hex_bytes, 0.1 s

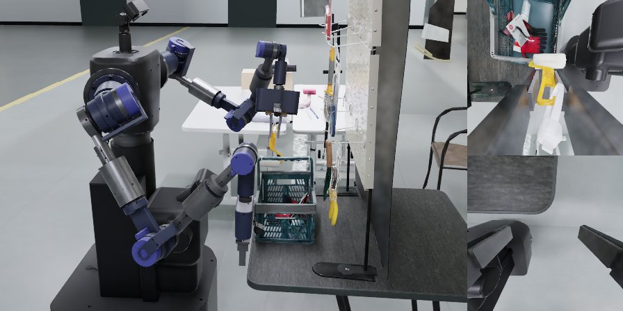R 28 780 1314, -3 100 0, -8 -1 -100, 90. L 153 593 1855, -9 96 -27, -100 -8 3, 20. Camera 871, 0 34 94, 100 0 0

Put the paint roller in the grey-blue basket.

80080080080080080000E8A67A08427E98348A3EED
